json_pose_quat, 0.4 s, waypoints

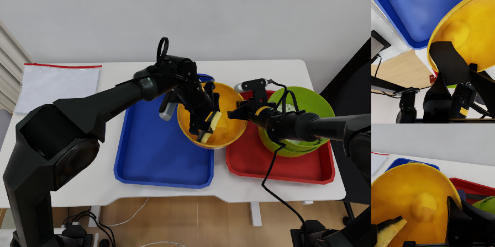R 403 -164 196, 68 22 -69, 25 -97 -6, 8. L 316 -59 255, -5 -42 -91, 93 -34 11, 55. Camera 7 17 849, 45 -1 -89, -1 -100 0
{"right": {"position": [0.403, -0.164, 0.196], "rotation": [0.076, -0.914, -0.107, -0.383], "gripper": 0.008}, "left": {"position": [0.316, -0.059, 0.255], "rotation": [0.163, 0.807, 0.550, -0.139], "gripper": 0.055}}

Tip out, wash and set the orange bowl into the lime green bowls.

{"right": {"rotation": [0.078, -0.914, -0.100, -0.385], "gripper": 0.000}, "left": {"position": [0.369, -0.086, 0.175], "rotation": [0.149, 0.821, 0.548, -0.055], "gripper": 0.018}}
